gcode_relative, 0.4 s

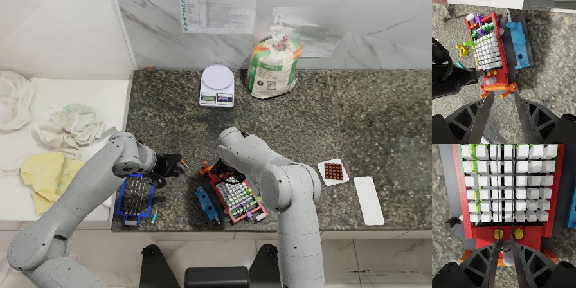R 506 -59 67, 8 5 -100, -47 88 0, 16. L 444 106 212, 13 -54 -83, -20 81 -55, 31. Camera 8 12 1236, 47 -2 -88, -2 -100 2

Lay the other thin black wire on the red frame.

T1 G91 G1 X-0.2 Y-0.4 Z-0.4 A0.0 B0.0 C0.0 S12.4
T2 G91 G1 X0.0 Y0.0 Z0.0 A0.0 B0.0 C0.0 S31.2
